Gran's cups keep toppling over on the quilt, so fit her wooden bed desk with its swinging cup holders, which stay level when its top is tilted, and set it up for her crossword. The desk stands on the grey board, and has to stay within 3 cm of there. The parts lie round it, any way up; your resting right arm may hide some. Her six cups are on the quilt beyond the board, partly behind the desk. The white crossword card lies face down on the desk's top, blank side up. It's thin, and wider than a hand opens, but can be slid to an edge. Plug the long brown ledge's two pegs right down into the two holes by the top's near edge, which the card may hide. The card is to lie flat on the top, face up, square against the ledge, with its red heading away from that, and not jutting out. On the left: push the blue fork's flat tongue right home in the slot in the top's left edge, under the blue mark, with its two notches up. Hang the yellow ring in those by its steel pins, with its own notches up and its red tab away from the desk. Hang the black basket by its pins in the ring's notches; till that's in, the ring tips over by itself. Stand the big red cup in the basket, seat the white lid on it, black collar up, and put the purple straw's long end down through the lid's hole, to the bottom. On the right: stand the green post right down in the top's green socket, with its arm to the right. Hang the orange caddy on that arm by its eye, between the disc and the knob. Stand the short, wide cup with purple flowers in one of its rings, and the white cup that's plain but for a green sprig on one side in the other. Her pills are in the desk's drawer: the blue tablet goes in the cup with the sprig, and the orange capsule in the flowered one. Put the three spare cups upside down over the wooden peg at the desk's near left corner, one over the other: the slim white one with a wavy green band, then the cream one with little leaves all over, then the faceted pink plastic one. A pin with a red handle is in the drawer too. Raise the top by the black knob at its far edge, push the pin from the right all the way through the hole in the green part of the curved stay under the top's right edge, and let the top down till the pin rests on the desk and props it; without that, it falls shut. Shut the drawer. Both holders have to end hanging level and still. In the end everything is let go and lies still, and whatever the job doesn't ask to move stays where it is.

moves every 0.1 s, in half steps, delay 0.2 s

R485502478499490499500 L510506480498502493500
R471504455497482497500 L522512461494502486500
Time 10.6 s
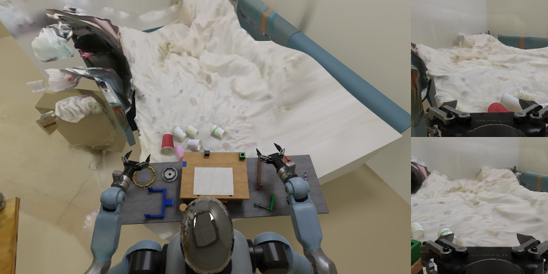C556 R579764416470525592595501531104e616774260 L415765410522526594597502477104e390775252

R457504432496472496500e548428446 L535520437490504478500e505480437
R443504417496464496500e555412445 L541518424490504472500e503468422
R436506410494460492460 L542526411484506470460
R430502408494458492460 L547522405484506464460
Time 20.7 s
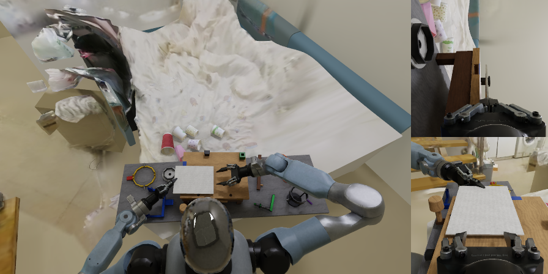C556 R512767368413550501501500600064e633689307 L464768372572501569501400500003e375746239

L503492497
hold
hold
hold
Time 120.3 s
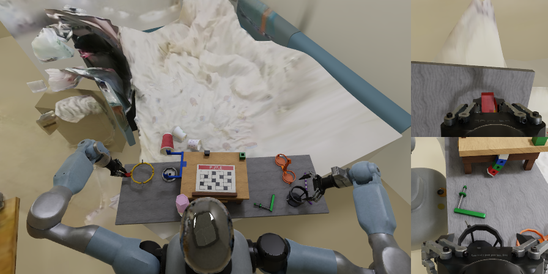C556 R618775352441581508514500599103e640704259 L390792386525597503486500599022e373683300

R515506495 L532468515500508497490e518474519
L549442523500510497490e525462523
L549428523500510500490
L555418522501510499490
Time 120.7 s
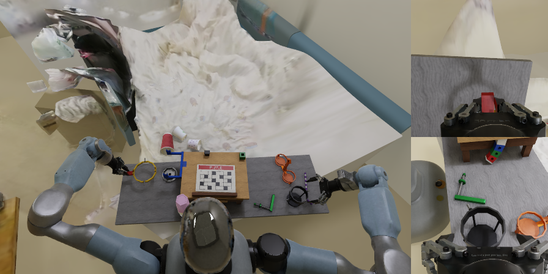C556 R622776351443582509516500599103e640704258 L396786388527596502491501600022e376680302

L562412523500508497490
L569416522500508497490
L572420522501508499490
L580448515501508501490e541454520
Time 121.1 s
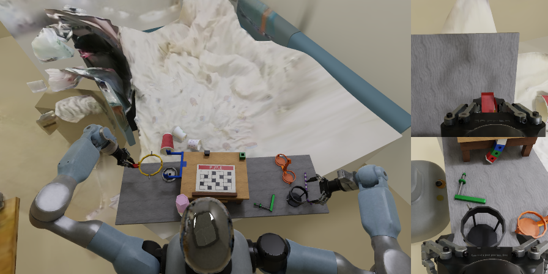C556 R622776351443582509516500599103e640704258 L411768392529596499498501600022e382672306

L588474512502508504490e545456524
L568512499500508506490
L549532496500506503490
L524528494
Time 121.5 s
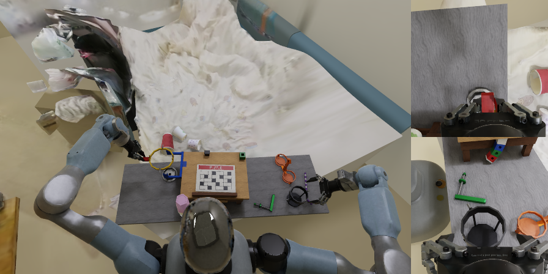C556 R622776351443582509516500599103e640704258 L425763395527596500502499600022e388666309

L511512497
hold
hold
hold
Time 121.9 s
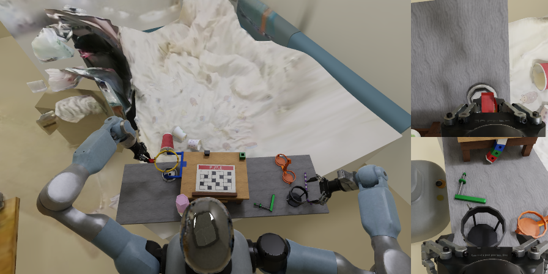C556 R622776351443582509516500599103e640704258 L428767394527596499504500600022e389666311

L501510501
L499518501
L496520502
L497512500
L497512500
L497514500
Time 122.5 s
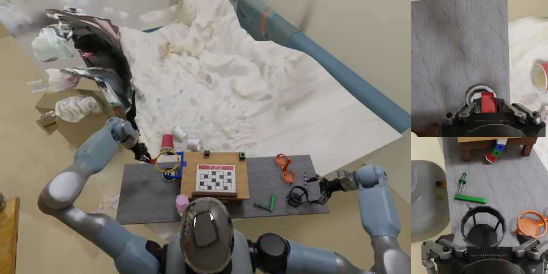C556 R622776351443582509516500599103e640704258 L428770395527596499504500600022e389667312

L499518499
L497518497e506494503
L497512497e507492501
L497504497
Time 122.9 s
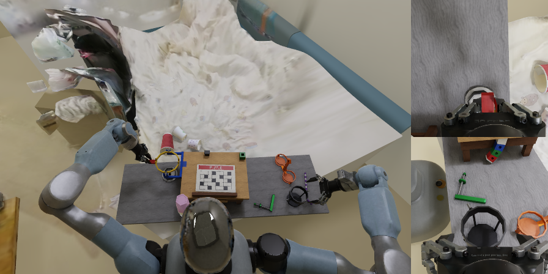C556 R622776351443582509516500599103e640704258 L428772395527596499503500600022e389667313

hold
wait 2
R486516501
R473534503
R466540499
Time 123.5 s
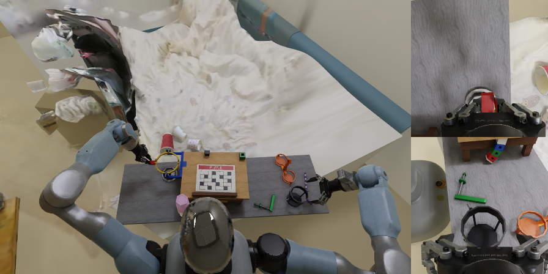C556 R622777351443582510516500599103e640704258 L427773395527596499503500600022e390667313

R467536500e503524500
R475526501e503530500
R481514507
R489504506501498501460
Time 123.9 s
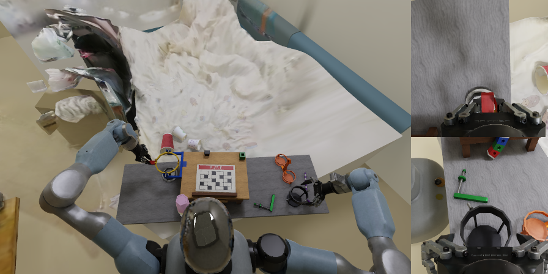C556 R617785350443582508516501599103e640706258 L427773395527596499503500600022e390667313

R495502503501498501460
R496498502501500501460
R497498500500500500460
R497498500500500500460
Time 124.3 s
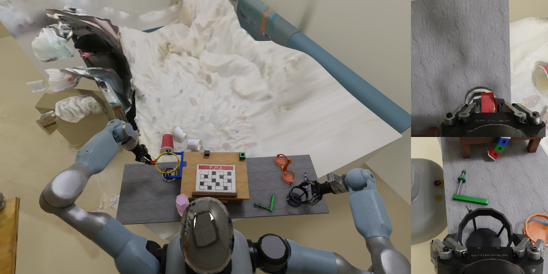C556 R616786351443582509515500599087e640707258 L427773395527596499503500600022e390667313

R496498502500500500460
R496476502
R496454502
R499438507e498512493
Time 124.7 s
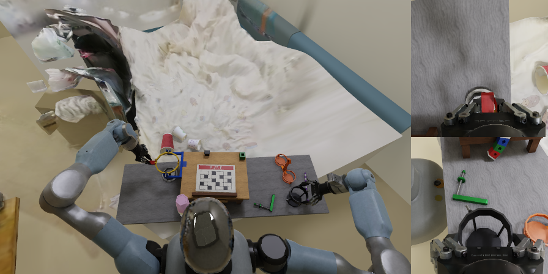C556 R616785350443582508515501599087e640707257 L427773395527596499503500600022e390667313

R498436509e498486496
R498458509
R499484504
hold
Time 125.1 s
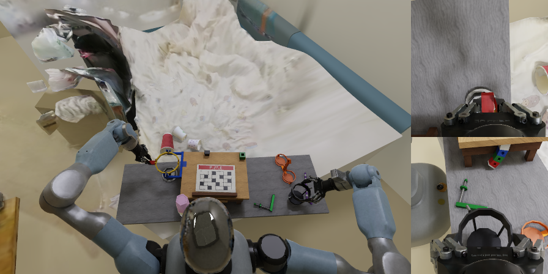C556 R616775351443582509515500599087e640707257 L427773395527596499503500600022e390667313

R499496501
R499494501
R499494501
R497496503
R497496503
R497494503
R497494503
R497496503
R497496503
R497494503
R475484513507500504490
R452472521516500506490
R424456528523500510490
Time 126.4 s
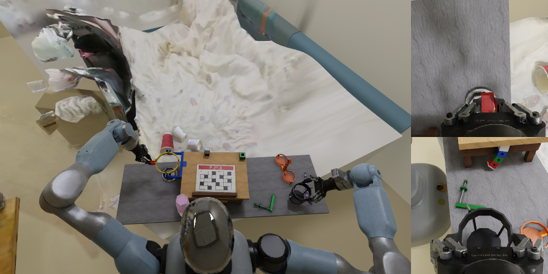C556 R615775352443581509515499599087e639706255 L427773395527596499503500600022e390667313

R410450532526502510490e492530466
R397446534526500510490e494538471
R390444536528500511490
R390444536525500511490
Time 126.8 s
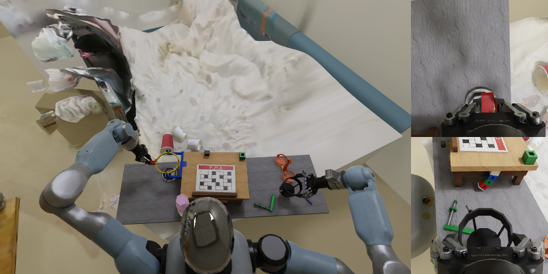C556 R596765359437574525518482597087e638709250 L427773395527596499503500600022e390667313

R393446530522500512490
R391446532519500512490
R391448529518502510490
R390448530516502509490e507520519
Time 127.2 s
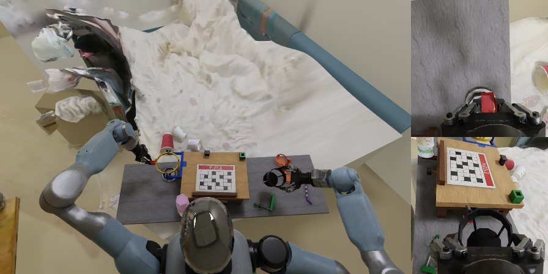C556 R579757366433565535521471593087e638712250 L427773395527596499503500600022e390667313

R387446528515500511490e510522531
R387448528512500511490
R388452526510502509490
R387454525506502508490
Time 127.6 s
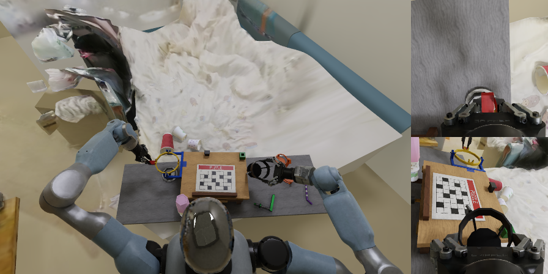C556 R558747372430557543527465590087e640714256 L427773395527596499503500600022e390667313

R386454522503502508490
R389456522502502507490
R393460520502502507490
R395462519497502506490
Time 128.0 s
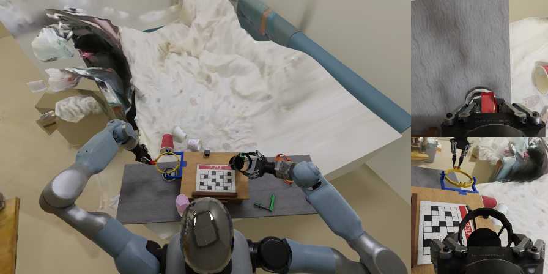C556 R536740378429553546532466588087e642714271 L427773395527596499503500600022e390667313

R395464519493502507490
R391464520492504506490
R389468522488506505490
R386470522483504504490
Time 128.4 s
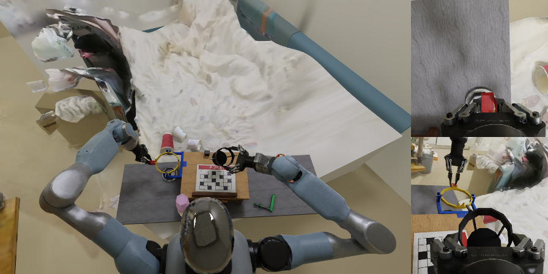C556 R515735382428552546537473589087e639710294 L427773395527596499503500600022e390667313

R388474523482506502490e440404621
R392482527480508498490
R389486525477508498490
R389498525474508496490
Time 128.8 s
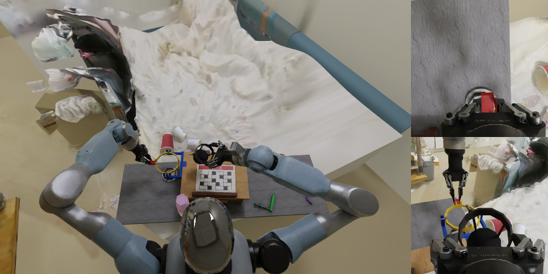C556 R488732386429559539542491590087e625695322 L427773395527596499503500600022e390667313

R390502527474510493490e384404584
R394516529475510489490e371400569
R397520531481510485490
R406532534488510481490
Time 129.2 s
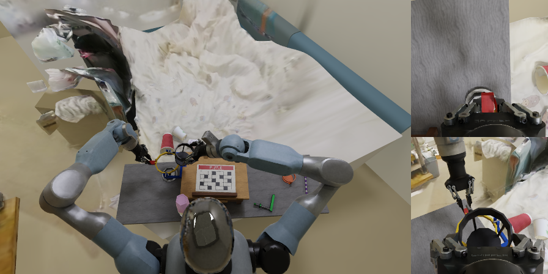C556 R469735387434569530546506589087e605681338 L427773395527596499503500600022e390667313

R410540529493508478490e347424530
R429538525500504476490e361420505
R448526528509504478490
R476508524507504490490
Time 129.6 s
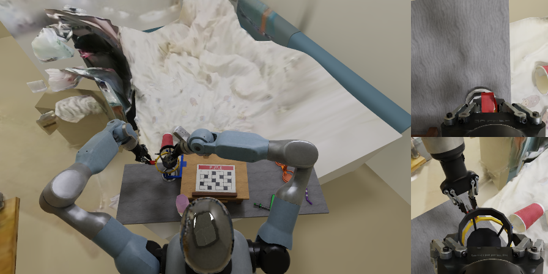C556 R451745391447581527550504586087e580668346 L427773395527596499503500600022e390667313

R492498509e480484493
R500492506e497488492
R497490503
R496490502
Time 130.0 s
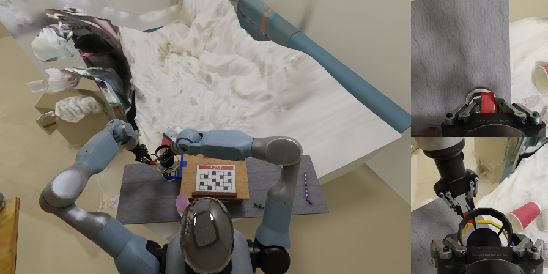C556 R448748393452583529552500586087e569663346 L427773395527596499503500600022e390667313

R496490502
R496490502
R496492502
R499494501
R499498501
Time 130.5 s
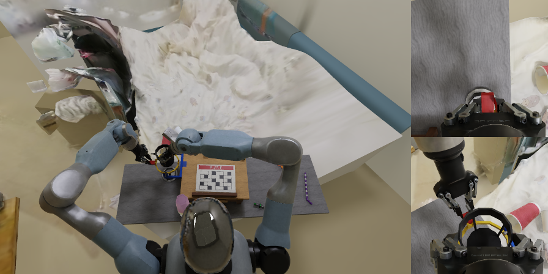C556 R448747394451582530552500586087e569662346 L427773395527596499503500600022e390667313

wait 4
R499512501
R496526504499500499490
R499544501e476490497
R501550501e476488494
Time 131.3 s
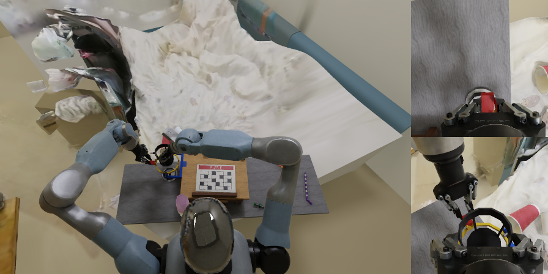C556 R447748394451582530552500586087e568662346 L427773395527596499503500600022e390667313

R507556501
R505560497
R504550493
R503542494
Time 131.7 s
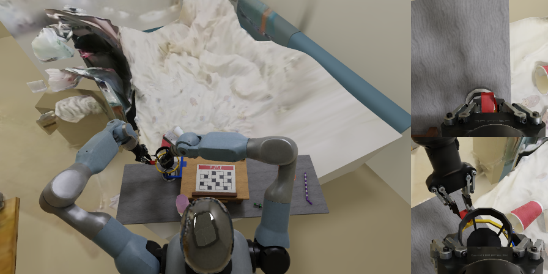C556 R447758395451582530552500585087e565663347 L427773395527596499503500600022e390667313

R501536499
R505538497e490506505
R504530496e490502502
R504524496
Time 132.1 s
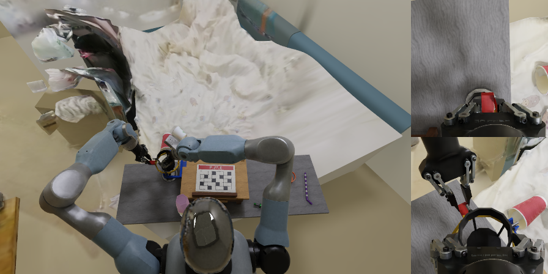C556 R447765395451582530552500585087e563665349 L427773395527596499503500600022e390667313

R503520497
R504522496
R503520497
R504520498
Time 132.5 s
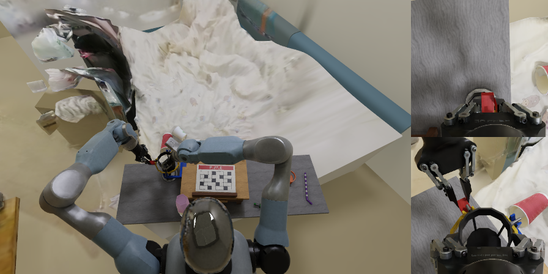C556 R447768394451582529552500585087e562666349 L427773395527596499503500600022e390667313

R504518498
R506514500
R508512500
R510512501
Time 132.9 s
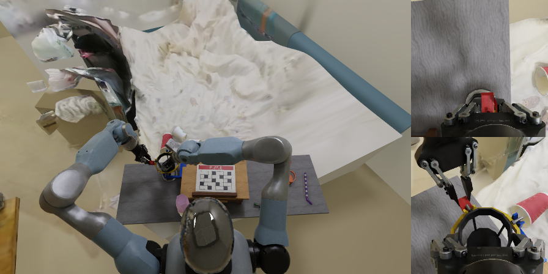C556 R446769394451582529552500586087e562667350 L427773395526597499503500600022e390667313

R510512501
R508512500
R508512500
R510512501
R510512501
R510512501
R508512500
R508512500
R510512501
R509512502
R510508501
R513504501
R511506499
R510506501
R508508500
R508508500
R508508500
R508508500
R508508500
R508508500
R507506501
R507506501
R506506500
R506504500
R504504501
R504504501
R504504501
R504504501
R504504501
R504504501
R504504501
R504504501
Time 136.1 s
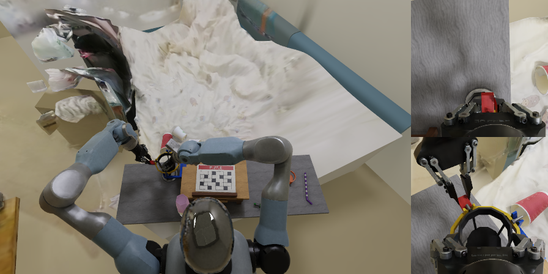C556 R447770394451582529552500586087e562667350 L427773395527596499503500600022e390667313

R503504500
R503504500
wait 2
R500502500500500500517
R500502500500500500517
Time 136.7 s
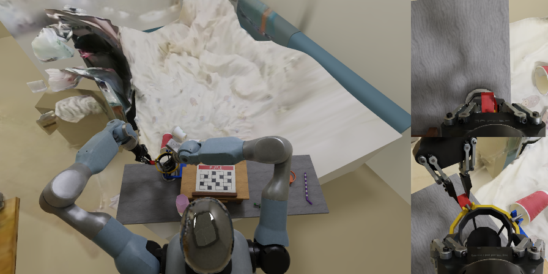C556 R448770394452582529552500586087e562667350 L427773395526596499503500600022e390667313

R500500500500500500516
R491492495500500503506
R490492496
R490492493
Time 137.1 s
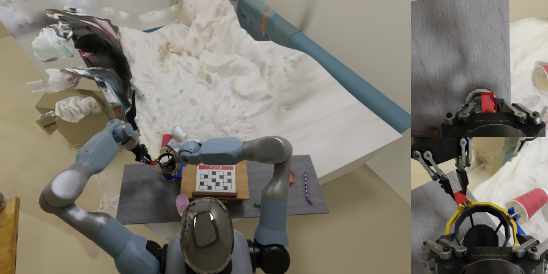C556 R449771395453583530553499585103e563667350 L427773395526596499503500600022e390667313

R488490492
R499472486 L500500500501500501514
R510454480 L500500500501500501513
R514442478 L494480500500500500511
R514442475 L483456504
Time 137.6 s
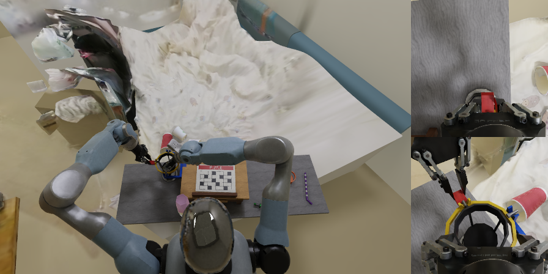C556 R451768394453583530553499585103e565665348 L428773394526596499504500600030e390666312

R503462481 L478442510
R492480488 L479442511
R489494488e491488492 L484450509501484493500
R488494489e490486491 L488454508498468485500e493490475
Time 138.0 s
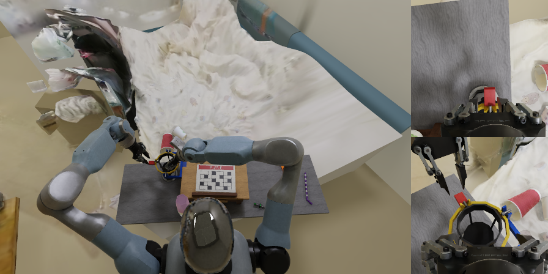C556 R455762392453583531553499585103e569661345 L425764394527596498504501600033e389664310

R493494496 L486458509493452478540e486498471
R493494496 L484458512491442474540
R493494496 L491472522488436468540
R493494496 L495486530487434467540
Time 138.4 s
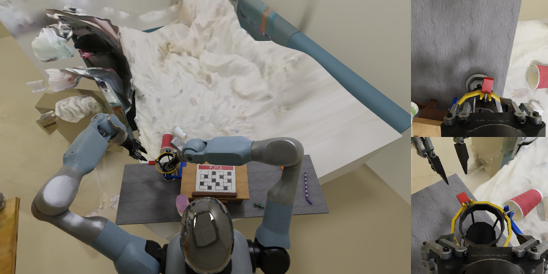C556 R454761391453583530553499585103e568660344 L425755395542591504475508596063e387665305

R493496496 L499510537485434468530
R494496497 L502528542485434468517
R496498496 L511554548481436467505
R496498496e491492495 L516572552481438467500e487534515
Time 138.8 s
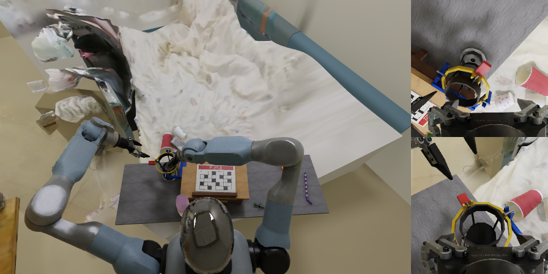C556 R454761391452583530553500585103e568660344 L426754403558579520437527573103e380671301

R494498497e491490495 L513592552479442473500e500526533
L508606551477446477500
L510612552478452480500
L510612549479458481500
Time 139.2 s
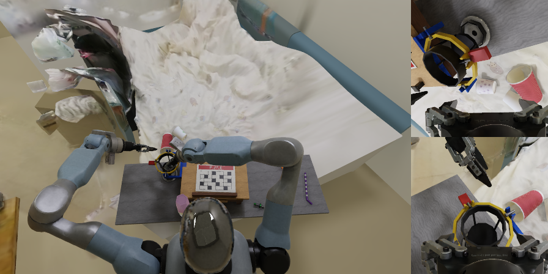C556 R453761391452583530552500585103e567659343 L430769416562569537422551536103e378679306

L507610552481462483500
L504612552481464485500e525544571
L503610548482468490500e529548569
L500606545484472491500
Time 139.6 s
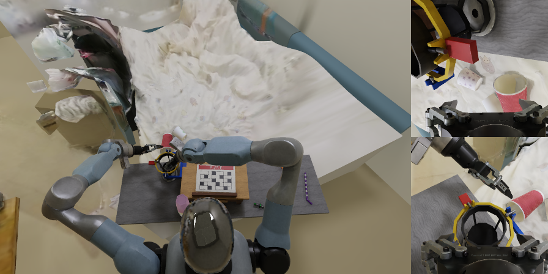C556 R453761391452582530552500585103e567659343 L434792428560565546426567502103e381689319

L498588538488478492500
L496574531488482495500
L494540519493490499500
L493516505
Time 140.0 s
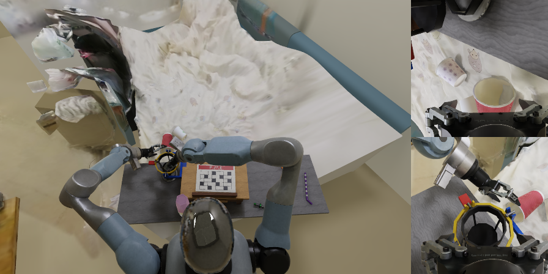C556 R453761391452582530552500585103e567659343 L435806434557565549431571487103e385696328

L492502500
L492502500
L492502500
L494502500
L494502500
L492502500
L493502502
L494502500
L494502500
L494502500
L494502500
L503516511501502501500
L515530522500506500500
L523536523
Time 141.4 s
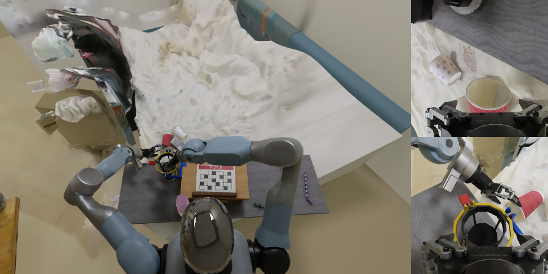C556 R453761391452582530552500585103e567659343 L435809436557566549431571486103e388699331

L517536520
L506532511
L503532503
L494528495497498503494
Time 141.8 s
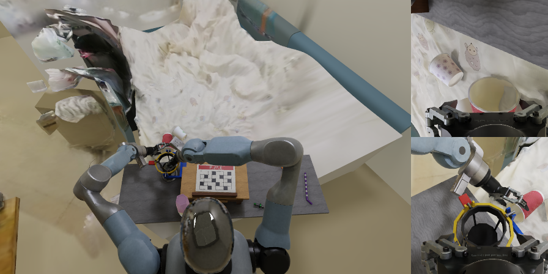C556 R453761391452582530552500585103e567659343 L442812442559564549432572489103e392703336

L488526489496500504494
L487524488496500504488
L488520489497500503488
L490518491497500503488
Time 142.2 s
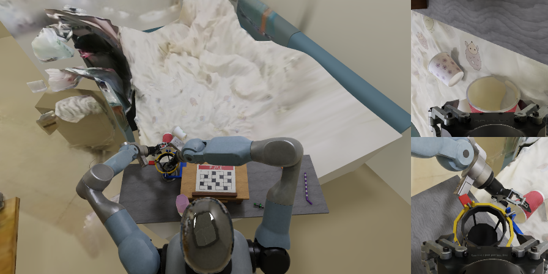C556 R453761391452582530552500585103e567659343 L442813442559564549431572488095e393704337

L490514491497500503488
L490512493497500503488
L493510496499500501488
L494510495499500501494
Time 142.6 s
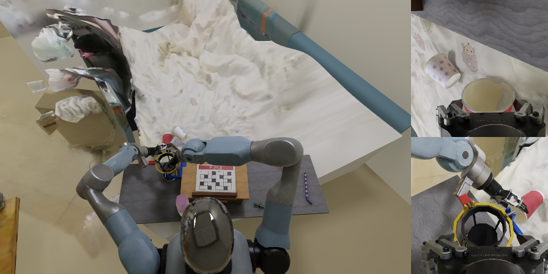C556 R453761391452582530552500585103e567659343 L441814441559565548431571488082e393705337

L494510495499500501494
L494486495499500501494
L494464495499500501504
L494446497
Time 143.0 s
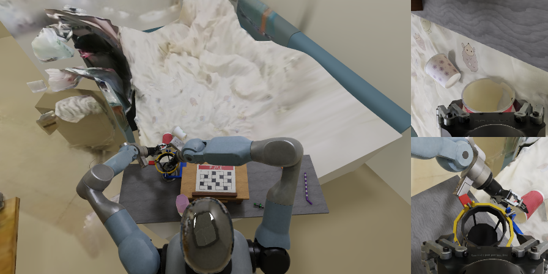C556 R453761391452582530552500585103e567659343 L441814441558565548431571488082e392703336

L497442500
L499466499
L499488499
L498502496
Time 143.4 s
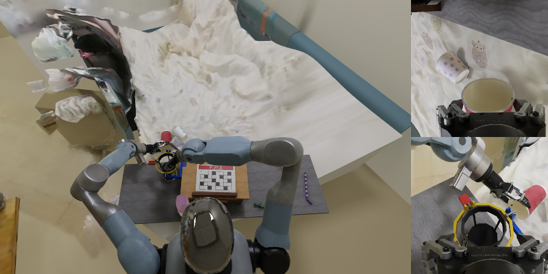C556 R453761391452582530552500585103e567659343 L441804441558565548431571488082e391699334

L496502499
L496502499
L496502499
L496502499
L496502499
L496502499
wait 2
